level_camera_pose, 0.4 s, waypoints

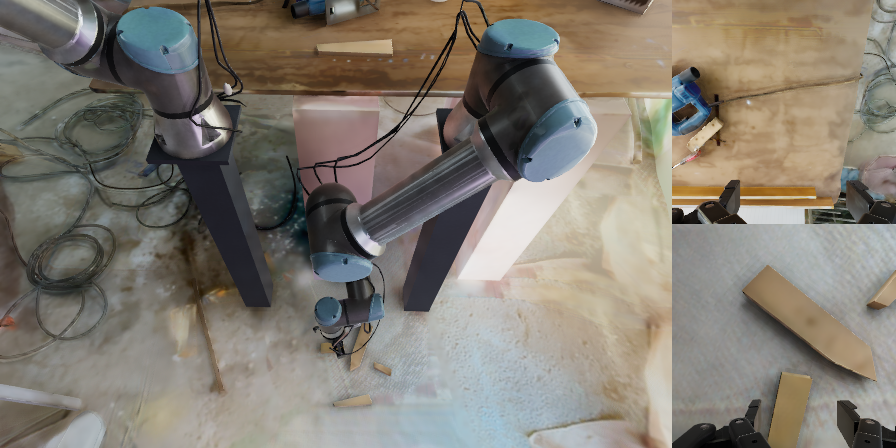R -1 1392 431, 8 100 1, 31 -2 -95, 65. L -339 201 1000, 1 89 45, -100 0 3, 88. Camera 607, 0 84 55, 100 0 0
R500848358508600501531498405065 L415550500501589545400500503088

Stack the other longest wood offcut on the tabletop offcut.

R510846353503600501577498436065
